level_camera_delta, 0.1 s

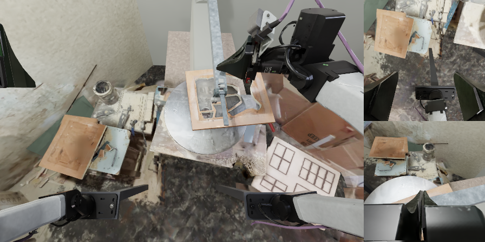R 108 386 288, -94 23 27, 26 -4 96, 0. L -356 291 184, -1 88 48, 100 2 -2, 87. Camera 611, 0 95 32, 100 0 0

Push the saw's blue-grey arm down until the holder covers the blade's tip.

R503553507496506498500 L500500500
